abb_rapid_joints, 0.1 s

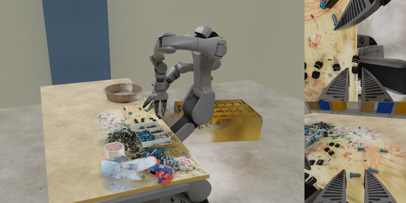R joints -148 -5 13 -157 -1 -42 23, 309 -212 31, 73 23 -65, 29 -96 -1, 54. L joints -19 1 116 -111 -118 59 21, 267 -58 29, 0 0 -100, -100 7 0, 35. Camera 960 1686 808, -32 -88 -34, -94 34 0
T_ROB_R: MoveAbsJ [-148.5,-5.2,12.5,-156.9,-0.7,-41.6,22.9], vmax, fine, tool0;
T_ROB_R: g_MoveTo 53.9;
T_ROB_L: MoveAbsJ [-18.9,1.0,116.3,-110.8,-117.6,59.2,20.7], vmax, fine, tool0;
T_ROB_L: g_MoveTo 34.8;

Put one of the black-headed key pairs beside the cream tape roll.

T_ROB_R: MoveAbsJ [-148.1,-5.2,12.0,-155.9,-1.0,-40.5,22.5], vmax, fine, tool0;
T_ROB_R: g_MoveTo 53.3;
T_ROB_L: MoveAbsJ [-18.2,0.7,116.7,-110.4,-117.1,58.8,20.8], vmax, fine, tool0;
T_ROB_L: g_MoveTo 36.3;
